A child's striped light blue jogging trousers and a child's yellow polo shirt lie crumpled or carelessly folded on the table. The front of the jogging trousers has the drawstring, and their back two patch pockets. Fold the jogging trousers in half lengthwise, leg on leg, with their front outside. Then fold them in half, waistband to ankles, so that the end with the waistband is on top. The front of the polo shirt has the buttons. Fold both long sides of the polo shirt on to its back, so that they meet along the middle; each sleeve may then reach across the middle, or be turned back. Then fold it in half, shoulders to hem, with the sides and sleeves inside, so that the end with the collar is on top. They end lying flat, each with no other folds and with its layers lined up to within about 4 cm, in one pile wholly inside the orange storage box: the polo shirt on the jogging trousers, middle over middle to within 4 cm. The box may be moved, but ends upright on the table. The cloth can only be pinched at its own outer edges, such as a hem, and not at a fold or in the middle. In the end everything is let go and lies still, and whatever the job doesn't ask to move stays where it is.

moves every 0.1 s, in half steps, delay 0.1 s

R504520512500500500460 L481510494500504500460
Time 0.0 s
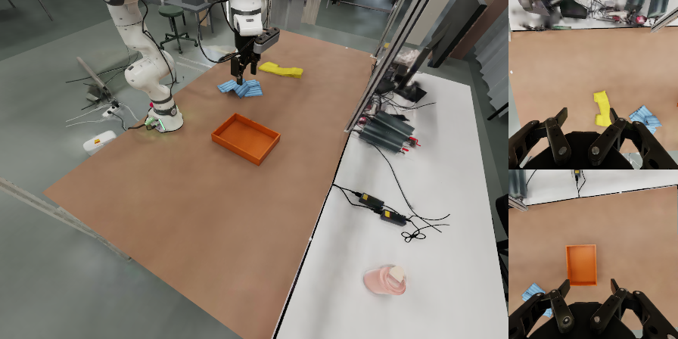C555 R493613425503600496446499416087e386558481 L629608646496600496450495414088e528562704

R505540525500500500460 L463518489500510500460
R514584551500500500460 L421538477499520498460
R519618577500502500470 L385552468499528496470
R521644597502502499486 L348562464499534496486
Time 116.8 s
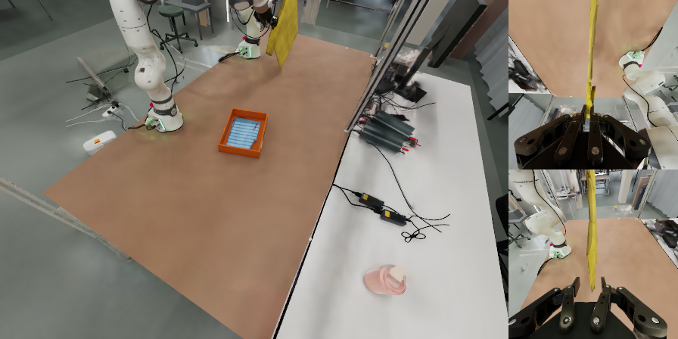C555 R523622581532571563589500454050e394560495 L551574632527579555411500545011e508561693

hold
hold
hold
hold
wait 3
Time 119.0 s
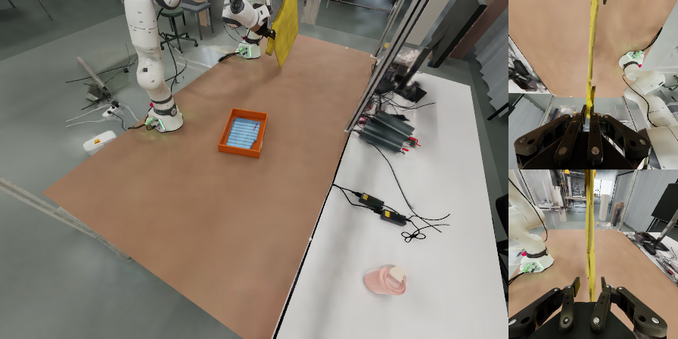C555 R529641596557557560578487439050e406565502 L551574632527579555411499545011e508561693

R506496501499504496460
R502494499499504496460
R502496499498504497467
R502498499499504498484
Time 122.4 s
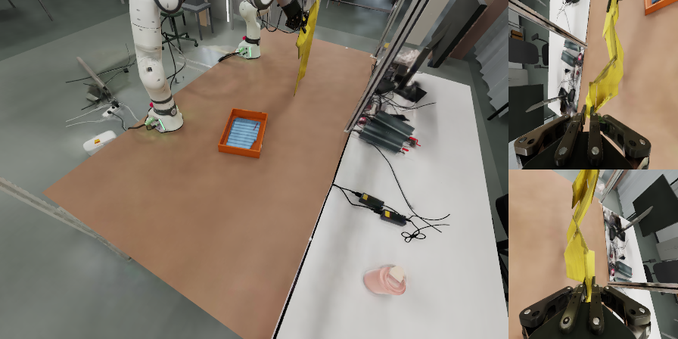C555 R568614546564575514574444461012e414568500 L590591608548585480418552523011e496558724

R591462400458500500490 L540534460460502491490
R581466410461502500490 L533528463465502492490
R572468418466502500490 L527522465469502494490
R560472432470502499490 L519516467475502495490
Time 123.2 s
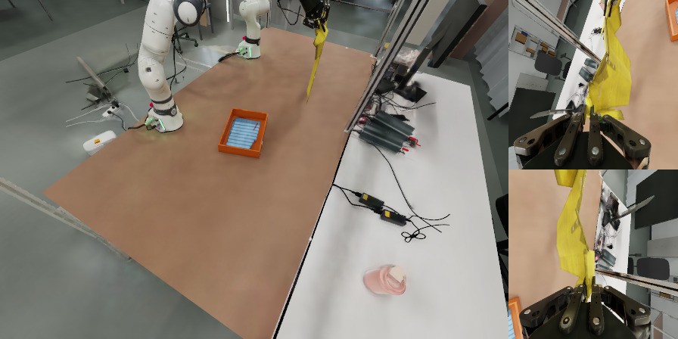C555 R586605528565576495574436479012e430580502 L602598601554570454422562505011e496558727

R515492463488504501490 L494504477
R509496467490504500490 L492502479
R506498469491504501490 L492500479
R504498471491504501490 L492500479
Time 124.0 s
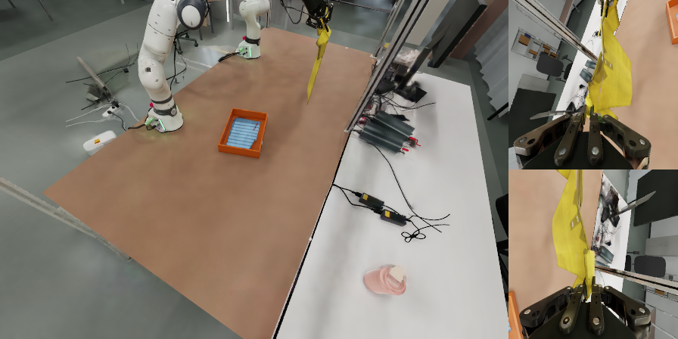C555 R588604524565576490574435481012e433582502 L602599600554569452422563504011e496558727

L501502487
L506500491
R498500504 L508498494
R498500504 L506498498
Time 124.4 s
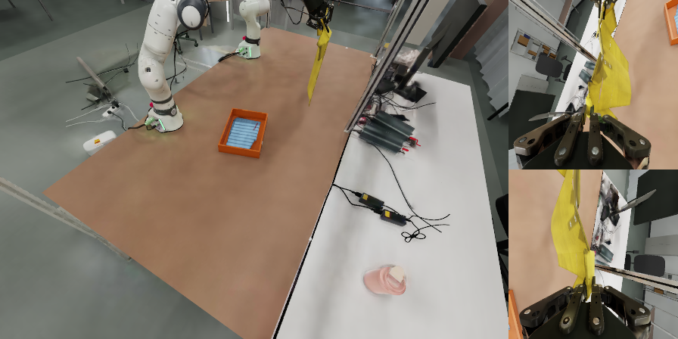C555 R588604523565576489573435482012e433582502 L601599598553569452422562504011e497558727

R498500504 L503498501
L502498503
L501498504
L499500506
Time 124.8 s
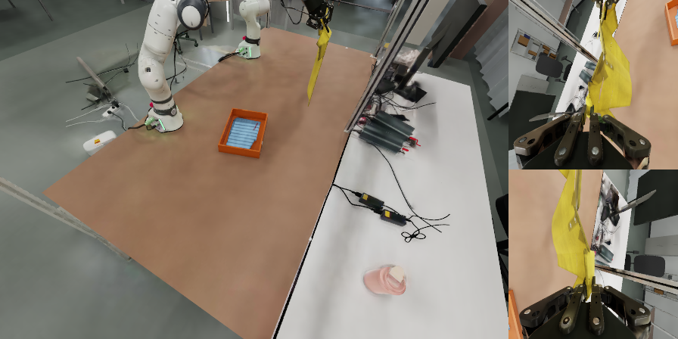C555 R588604523565576490574435482012e433582502 L602599597553569451422563504011e497558726

L499500506
L499502506
L499502506
L499500506
L499500506
L501500504
L501498504
L501498504
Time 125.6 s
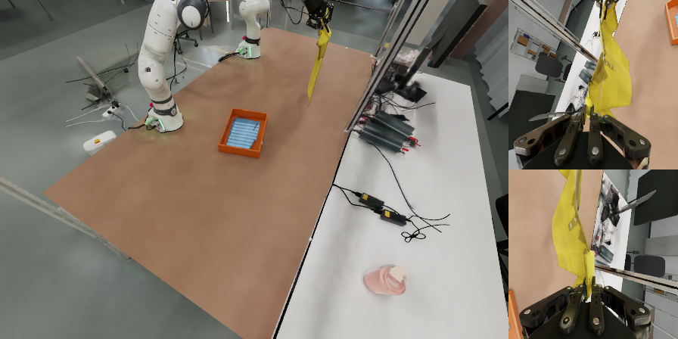C555 R588604523565576490574435482012e433582502 L602599598553570452422562504011e497558726

R493510500 L493510505
R487522502 L487522506
R469548507501500502490 L468548510
R449570511 L450572513501502502490
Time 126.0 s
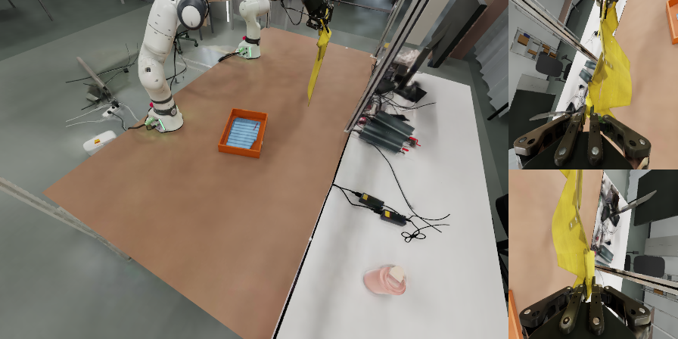C555 R589605524565575490573434483012e432582502 L602600598554570453422563504011e497558726

R417588516504502509490 L419590517503502505490
R386596521506502513490 L396596526506504508490
R355602525507500517490 L372600533510504510490
R336606526509498520490 L357600543512506511490
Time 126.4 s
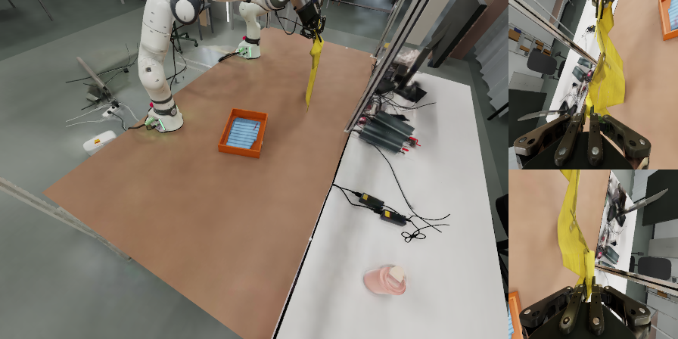C555 R582618527562578491576437484012e426576501 L593613599551574455420559507011e495558728

R323610525510498522490 L349606549514504513490
R317612524512498521490 L345608554516504513490
R319614523512500521490 L346610556516504516490
R319614523512500521490 L348610554516504516490
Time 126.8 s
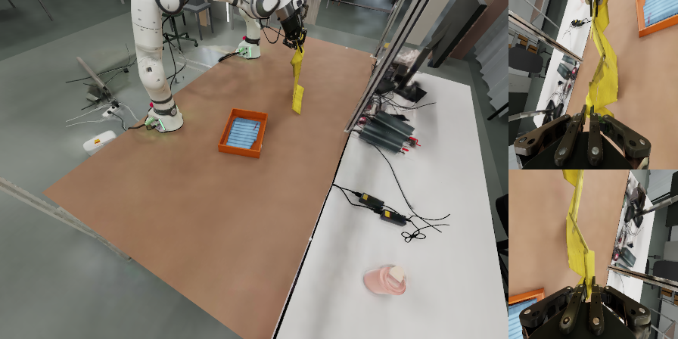C555 R561634532554584495583446485012e414568499 L572629603544581461416552513011e491560734

R322614524512500521490 L350610553515504519490
R326612526515500521490 L348612552516504520490
R328610526515500521490 L349612549515504521490
R330608525518500522490 L349612549515504521490
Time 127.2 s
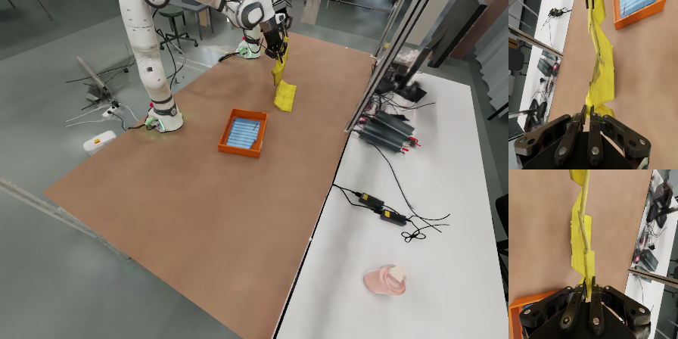C555 R538652537545590499589456486012e403563496 L551646608537587468413544520011e489561739

R333604526515500519490 L351612548515504519490
R334604527514500517490 L352612549514502517490
R343596526511502509490 L359606546512502511490
R352590525508504504490 L366602542511502505490
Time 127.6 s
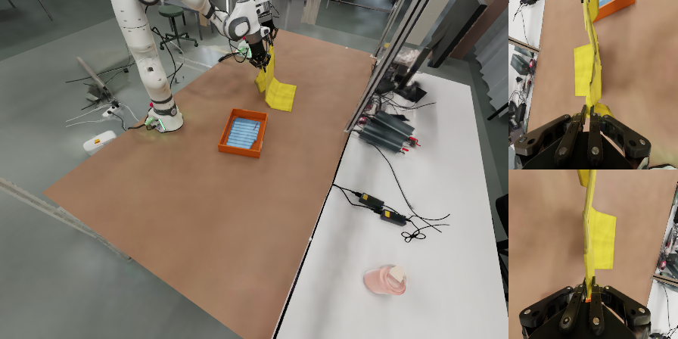C555 R515669542536593504593465488012e395560494 L529662613530592475410536525011e490562741

R366580520504504499490 L377598537507502500490
R377574515501504494490 L384596529508502497490
R384568512498504490490 L389596523505502494490
R389566511496504483490 L392598519505504489490
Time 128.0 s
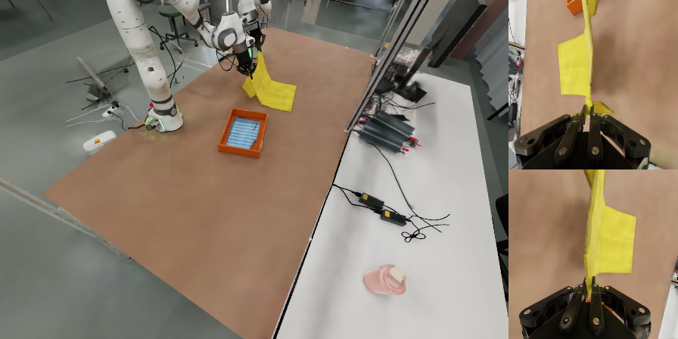C555 R497683548536593504593465490012e391559494 L511674619533592479412538528011e488562740

R391566512494504480490 L394600515506504484490
R395564510492504479490 L395600517506504481490
R399564509492504479490 L395600514505504479490
R404562513491504477490 L395598510508504480490
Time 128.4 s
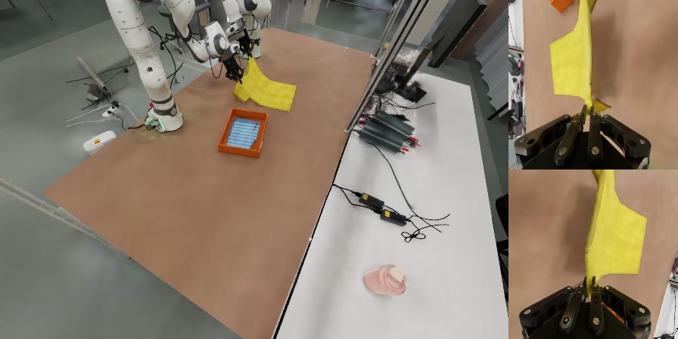C555 R480695551545589500589455495012e389559495 L496686623543588479417548529011e485561732

R413560512490506478490 L399592509511502480490
R420560514490506478490 L399588509513500484490
R425560518488506479490 L399584509514498485490
R426558520488506479490 L396586511516496489490
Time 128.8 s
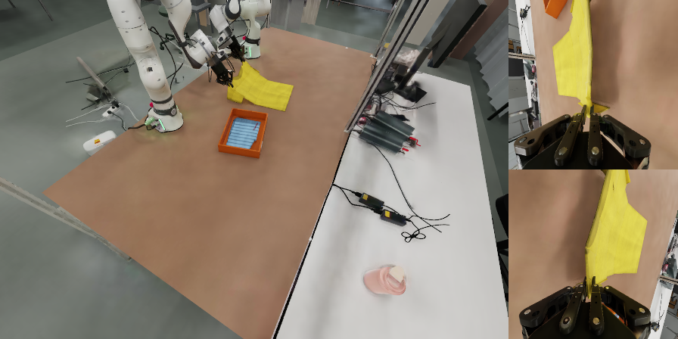C555 R466703554556582495583444499012e389560499 L484695624558578475428563531011e485560713

R429558520487504477490 L394590515520494491490
R429556520487504477490 L395596524522492490490
R440548515489504481490 L412590527522494490490
R452542511491506487490 L429576527519496489490
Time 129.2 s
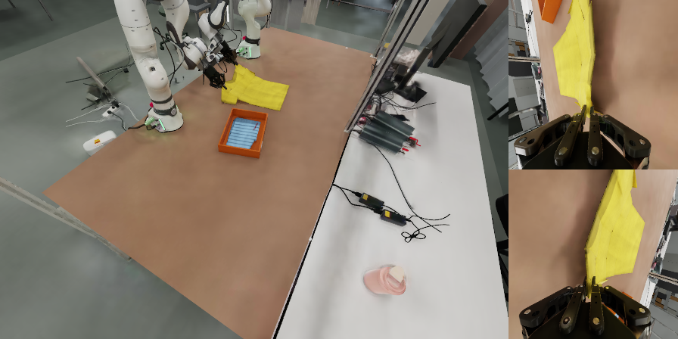C555 R455710557566575489575434504012e392562505 L471703624565572478434569531011e495566682

R476528507497506492528 L454552522514498493529
R493518505499506496528 L474528515510498498529
R503510501501508497528 L489514512507500500529
R506506498502508499518 L498506511507500500518
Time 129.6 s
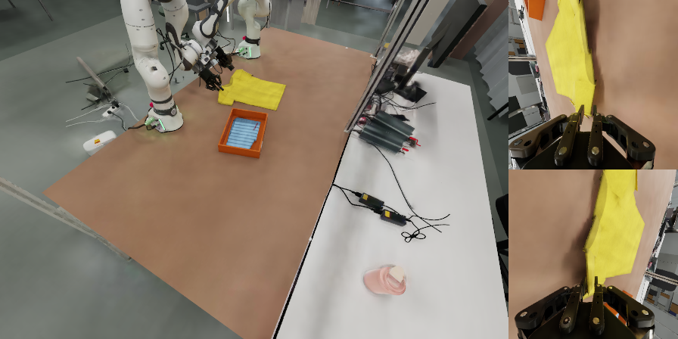C555 R450714558569571487572431507029e394564510 L464710626569571482437570533029e493575666

R503506498502506499500 L499506513507500500505
R502508496502506499500 L499506516507502500500
R502508496502506499500 L499508516507502500500e497498502
R501508497 L499508516507502500500
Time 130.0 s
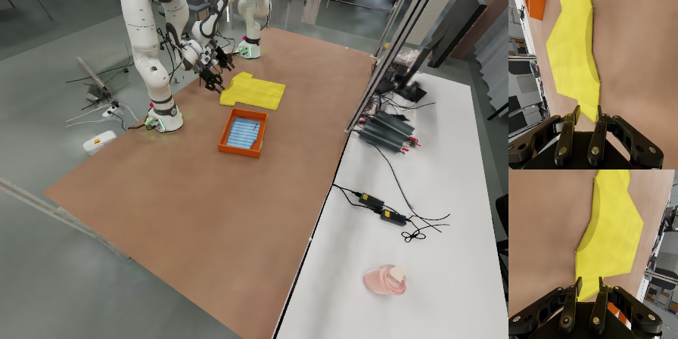C555 R451713558569571487572431506040e395564510 L464710625569570483437570533040e493576666

R500506500 L499508516506500501500
L499506516
L499506513
L500504507
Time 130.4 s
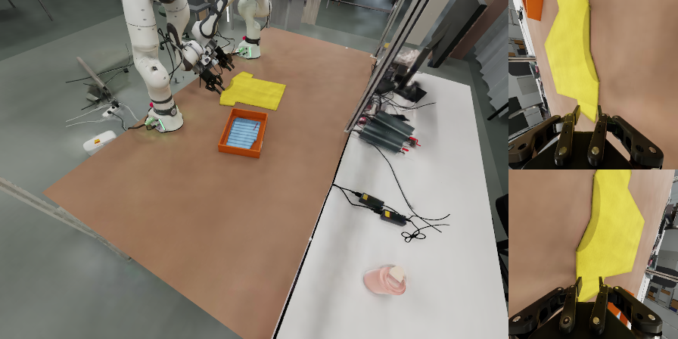C555 R451715558569571486572431504040e396564511 L464710627569570483438570535040e493576666

hold
hold
hold
hold
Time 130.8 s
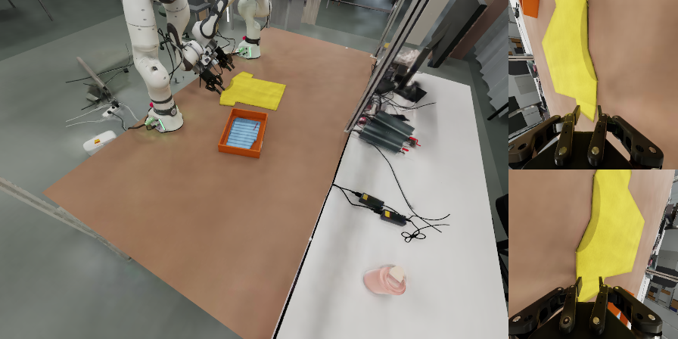C555 R451715558569571486572431504040e396564511 L464711627569571485437569535040e493576666

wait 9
R487482502501500509500 L485480503502502510500
R472466505504500519500 L470464506505502521500
R465442505514508534500 L469440504506500533500
R470416502524516542500 L480420499503496539500
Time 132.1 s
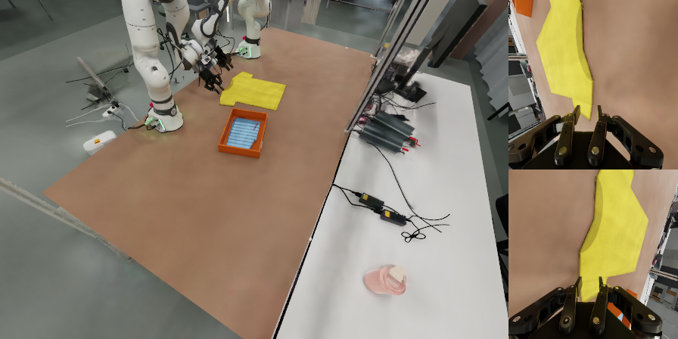C555 R448715559564575485576436502040e394563509 L459710629563576488432563537040e494574669

R507412483538534534500 L533426484494490533500
R542418469546552524500 L583438472487486526500
R564438456549566517500 L642456462481478518500e414436730
R571458451547574519500 L679466456479472515500
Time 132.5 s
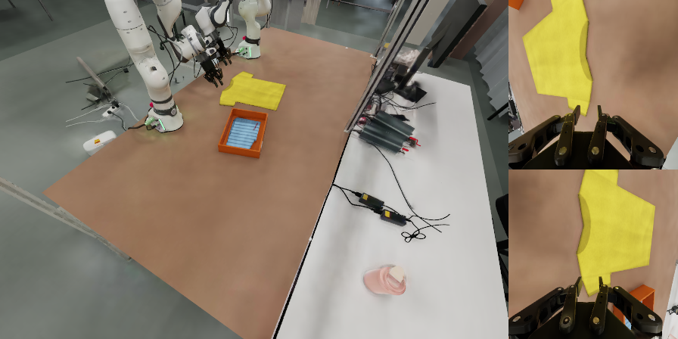C555 R448704559546588489584452475040e383559499 L459702627545589493417545533040e497563687

R574474456544578518500 L701464446475466510500
R578482461541582520500 L703456442472464509500
R580488464538584520500 L693458449477462513500
R585492468534584520500 L681466460484462519500
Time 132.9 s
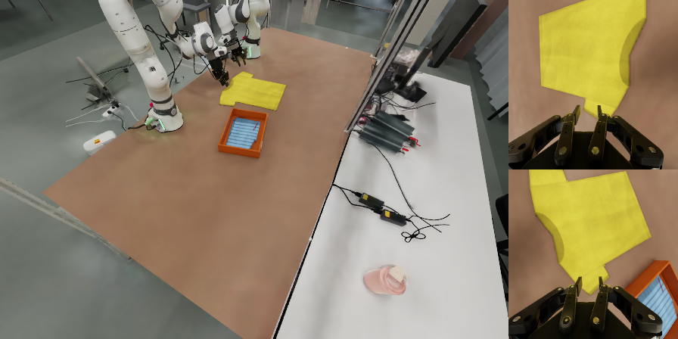C555 R458699552533594492568471433040e381558494 L487698620538592492409539512040e487559710

R588502473531584520500 L679476473489460522500
R591514473528586522500 L676484483492460523500
R591528473522588524500 L676486495493458525500
R594538474518590526500 L675488503494458523500
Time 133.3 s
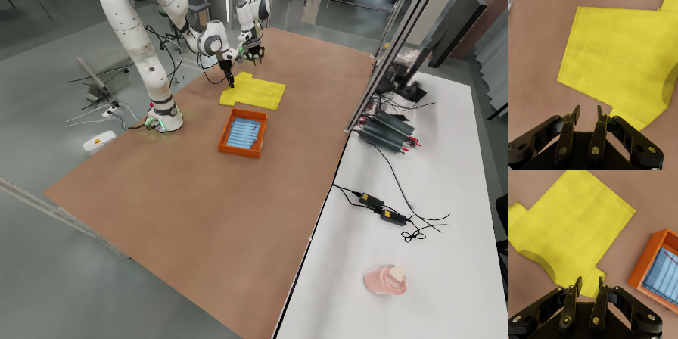C555 R469697547521598497533490406040e385559493 L515692614530595492405529489040e488558714

R593542477514590527500 L670488514495458525500
R592544478512588528500 L668488517498458526500
R578540482509572523500 L665488524501458526500
R565534489506556520500 L666492529502460528500
